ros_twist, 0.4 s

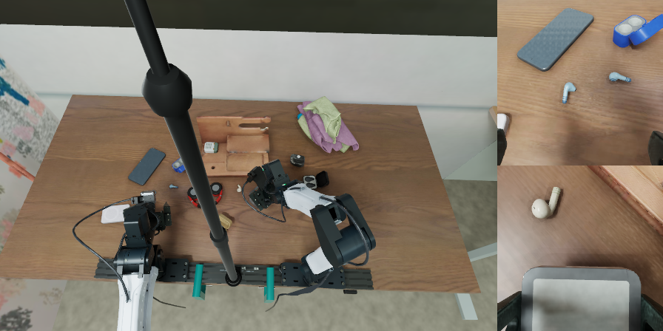R 278 -78 48, 36 35 -87, 72 -70 2, 70. L 185 285 110, 81 18 -55, 15 -98 -9, 91. Camera -152 -36 1001, 49 0 -87, 3 -100 1

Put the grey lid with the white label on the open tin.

right_twist: {linear: {x: -0.006, y: -0.003, z: -0.017}, angular: {x: -0.02, y: 0.04, z: 0.00}}
right_gripper: {position: 0.065}
left_twist: {linear: {x: 0.000, y: 0.000, z: 0.000}, angular: {x: 0.00, y: 0.00, z: 0.00}}
left_gripper: {position: 0.091}
